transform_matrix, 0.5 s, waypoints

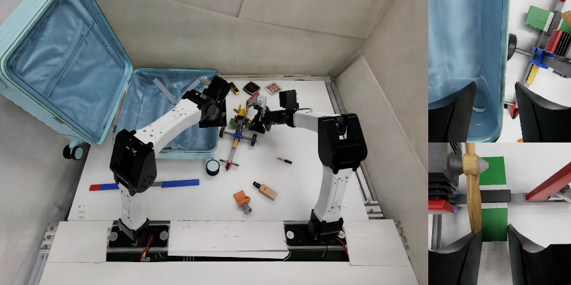R 451 -125 34, 28 82 -51, 94 -33 0, 32. L 387 42 137, 53 -10 -84, -3 -99 10, 51. Camera -115 39 850, 51 0 -86, -1 -100 -1
right matrix: 0.170 0.944 0.282 0.451 0.476 -0.330 0.816 -0.125 0.863 -0.004 -0.505 0.034; gripper: 0.032
left matrix: 0.850 -0.033 0.525 0.387 0.026 -0.994 -0.104 0.042 0.526 0.102 -0.845 0.137; gripper: 0.051

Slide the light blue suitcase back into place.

right matrix: 0.172 0.943 0.284 0.451 0.477 -0.331 0.814 -0.125 0.862 -0.004 -0.507 0.034; gripper: 0.021
left matrix: 0.850 -0.049 0.525 0.392 0.011 -0.994 -0.111 0.036 0.527 0.100 -0.844 0.114; gripper: 0.052
